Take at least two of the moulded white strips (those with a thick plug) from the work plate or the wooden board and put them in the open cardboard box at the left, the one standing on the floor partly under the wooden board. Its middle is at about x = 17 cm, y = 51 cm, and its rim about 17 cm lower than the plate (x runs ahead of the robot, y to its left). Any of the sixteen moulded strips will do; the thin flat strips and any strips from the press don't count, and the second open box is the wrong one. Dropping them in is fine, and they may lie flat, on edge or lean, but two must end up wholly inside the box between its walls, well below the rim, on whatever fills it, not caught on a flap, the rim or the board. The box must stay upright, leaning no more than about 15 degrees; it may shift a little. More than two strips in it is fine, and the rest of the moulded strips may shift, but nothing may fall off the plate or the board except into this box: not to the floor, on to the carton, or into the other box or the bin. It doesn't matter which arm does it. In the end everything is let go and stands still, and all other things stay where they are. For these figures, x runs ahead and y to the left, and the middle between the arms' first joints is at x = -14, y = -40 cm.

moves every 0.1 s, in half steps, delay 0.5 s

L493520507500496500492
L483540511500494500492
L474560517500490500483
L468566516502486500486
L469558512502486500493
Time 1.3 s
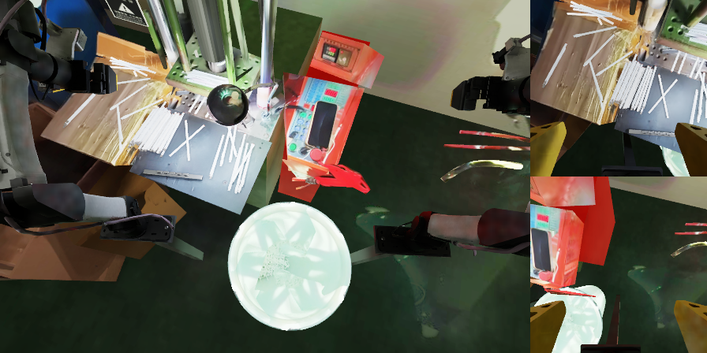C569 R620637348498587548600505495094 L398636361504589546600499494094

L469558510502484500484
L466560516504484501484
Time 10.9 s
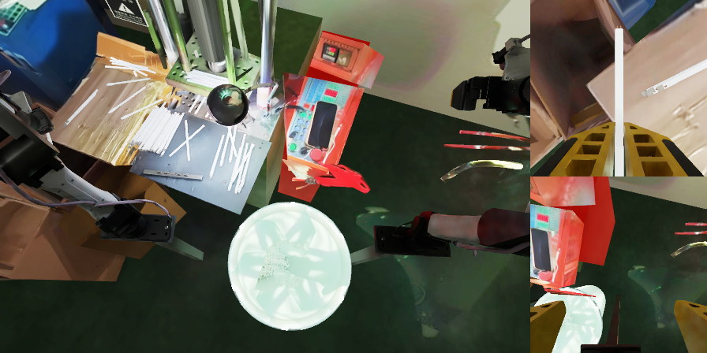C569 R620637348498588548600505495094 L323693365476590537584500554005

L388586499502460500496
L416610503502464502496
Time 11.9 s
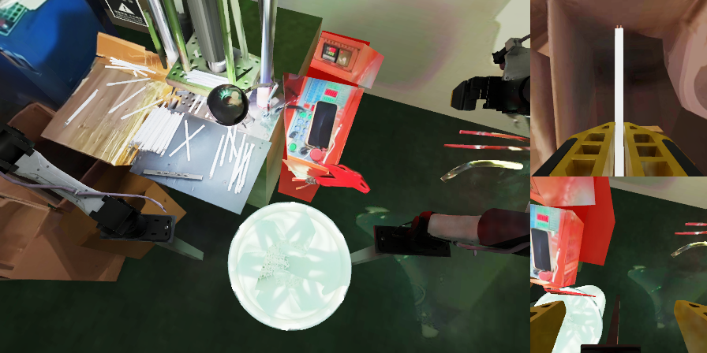C569 R620637348498588548600505495094 L280729365462589525554499584005

L486610507
L484586507
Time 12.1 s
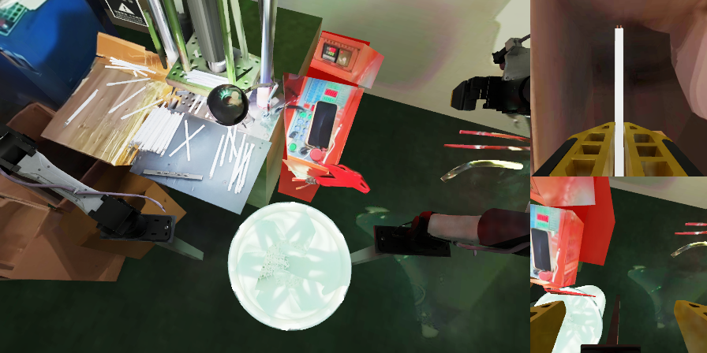C569 R620637348498588548600505495094 L279743365463590524554499584005

L482568509503500507496
L482544511503500507496
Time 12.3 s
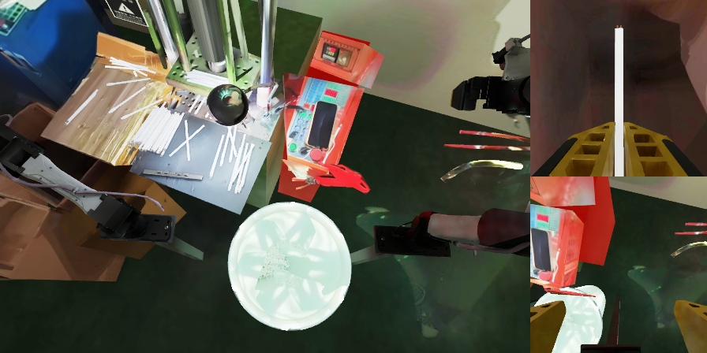C569 R620637348498588548600505495094 L279753365464590524553499585005

L482530509503500507496
L484510509503500505496
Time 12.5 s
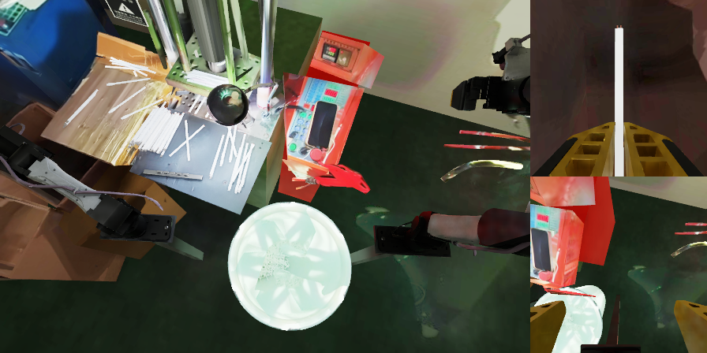C569 R620637348498588548600505495094 L279768364464591523553499585005

L484498509
L484490509
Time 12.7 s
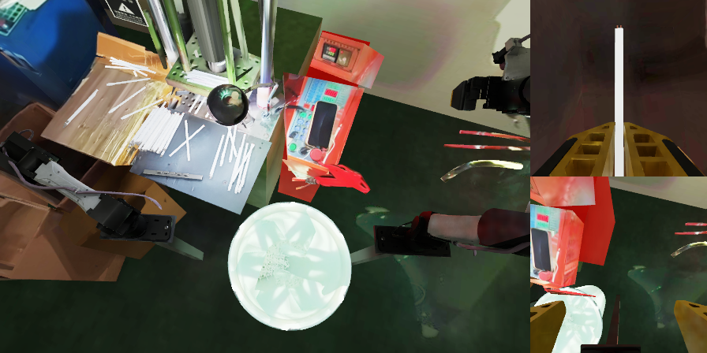C569 R620637348498588548600505495094 L279776364464590523553499585005

L484490509
L489492506
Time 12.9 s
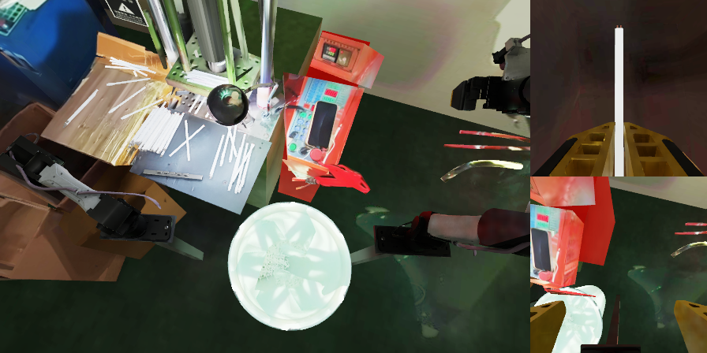C569 R620637348498588548600505495094 L279780364464590523553499585005

L489494506
L491496504
